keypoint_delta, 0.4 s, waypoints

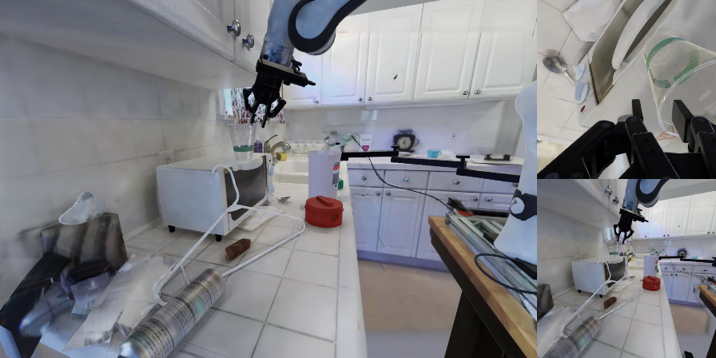R -35 -11 713, -31 92 25, -93 -24 -27, 34. Camera 309, 0 24 97, 100 2 0

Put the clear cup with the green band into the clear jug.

R497512500490498499499499501
